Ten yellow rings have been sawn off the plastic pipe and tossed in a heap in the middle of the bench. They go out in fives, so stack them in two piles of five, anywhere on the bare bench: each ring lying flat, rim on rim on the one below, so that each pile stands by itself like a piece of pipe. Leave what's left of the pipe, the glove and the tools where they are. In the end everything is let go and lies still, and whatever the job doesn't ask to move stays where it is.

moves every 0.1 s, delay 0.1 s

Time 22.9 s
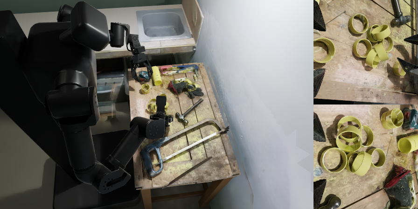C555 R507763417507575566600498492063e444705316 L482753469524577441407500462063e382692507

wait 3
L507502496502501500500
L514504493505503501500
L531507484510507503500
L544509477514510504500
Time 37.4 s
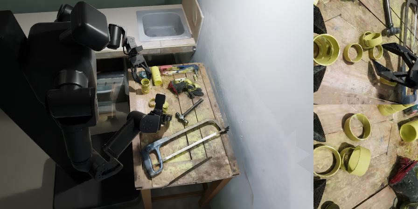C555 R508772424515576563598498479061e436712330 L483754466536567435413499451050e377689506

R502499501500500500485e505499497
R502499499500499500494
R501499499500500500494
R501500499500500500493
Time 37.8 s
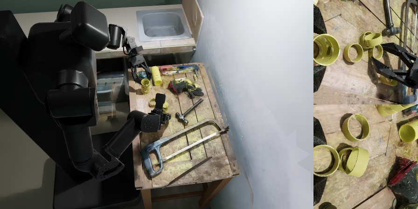C555 R508772425515576563598499479051e437712330 L484754466536567435413499451050e377689506

R501500500500500500504 L500501500500500501514
L500500500500500500514
R501493500 L500499500500500500511
R500486500500500500490
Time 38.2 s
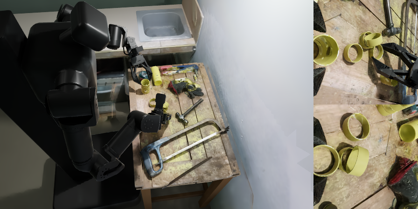C555 R508771425515576563598499479051e437711329 L484754466536567435413499451061e377689506

R497476493 L500493500
R492471485500501500504 L500486500
R485468471 L504479493503499501500
R479466463500502500500e483487465 L507476486507498503500
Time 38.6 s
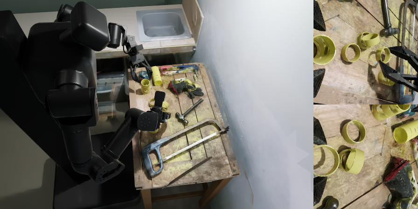C555 R506761420515576563597499478050e436710325 L484751466535568436413498450063e379689507

R478479458 L516490467512498506500
R478491459499501501500 L523507453516498509500
R483505470 L520519453512501506500
R489512483 L519527463509502502500
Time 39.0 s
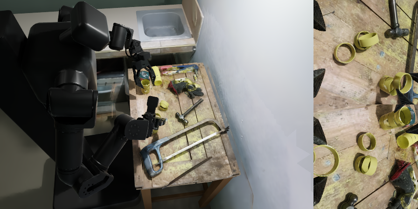C555 R498753405517576563597499476051e428705313 L489752454530582452416499445063e392693510

R493510493 L509527479504500502500
R496505496 L504519489
L502510499
L499504500
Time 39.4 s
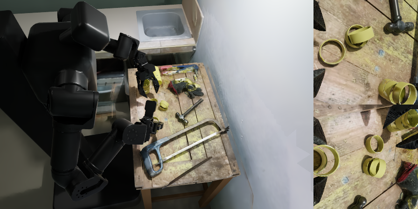C555 R496756402516577562597500475051e424703310 L493761447529585457416501445063e403699507

L500501500
L500501500
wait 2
R499502497502500500500 L501506497
R499504494504500500500 L503511495
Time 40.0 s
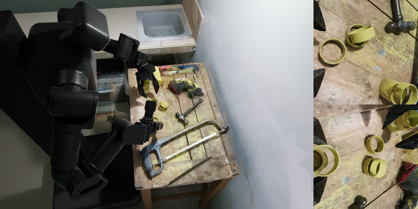C555 R496756402516576563597500476051e423702310 L493762447529586457416500445063e403699507

R498510491503501501500 L505518490
R498512493502501501500 L508523488
R498510496 L505519489
R499508498 L503513493
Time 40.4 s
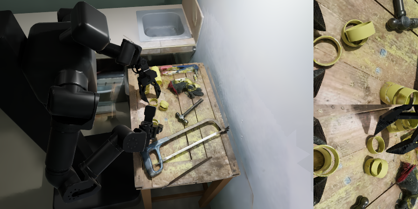C555 R496759400516573566597501476051e419701309 L495769443529586457416500445063e405702504

R500504500 L503506497500501500480
L501502499499501500480
R500501501500500501514 L501499500500500500485
R500501501500500501514 L499500502500499500493
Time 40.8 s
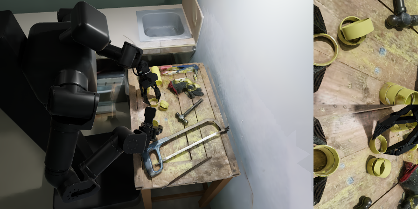C555 R496760400516573566597501475051e418701309 L496771441528585456416500446051e406703502

R500500500500500500511 L499500500500500500493
L499500500500500500493
hold
hold
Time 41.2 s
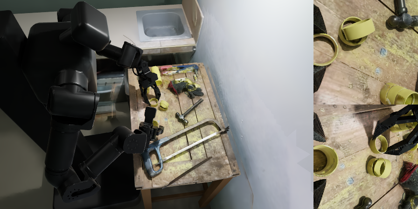C555 R496760400516573566597501475063e418701309 L496771442528585456416500446051e406703502

hold
L500492500
L500484500
R500492500 L502467500
R500484500 L503454501500499500490
R505478511502503496500 L499449515501498499490
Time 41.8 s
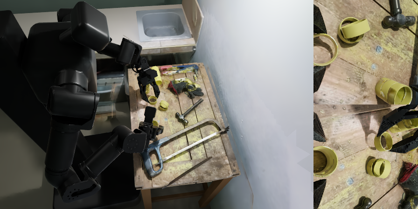C555 R495758400515573566597502475063e418701310 L494763442527586456416498445050e406702504

R509477521504506493500 L493451528501497498504
R510493540508509490500 L484467542501496499500
R513510552510513487500 L478481548501496500490
R508519555510513489500 L481496539502497501490
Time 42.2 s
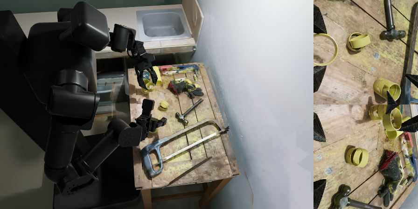C555 R502753410534565568593489464063e414704316 L490746454529586458418500442050e402696511

R507519553509512489500 L487504526501498500504
R505514538507508492500 L493504511
R500511525505505497500e505505509 L497503505500499501490
R502505511502503498500e508503499
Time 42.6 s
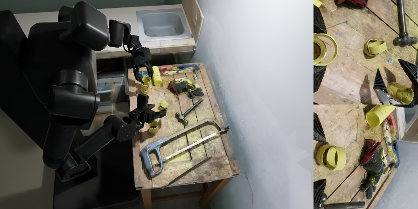C555 R506759428553551568583482448063e407707329 L486746463530586460420500440050e392692512

R500501505 L500500500500500500504
hold
L500500500500500500490
hold
